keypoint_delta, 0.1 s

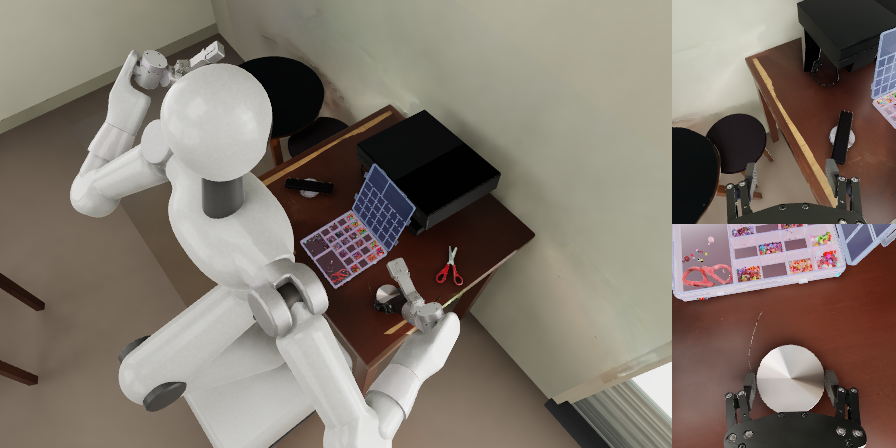R 153 1267 500, -30 77 57, 89 1 47, 71. L -271 989 996, 79 58 20, 23 2 -97, 71. Camera 1284, 0 86 51, 100 0 0

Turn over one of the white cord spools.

R499499504500501500500500500
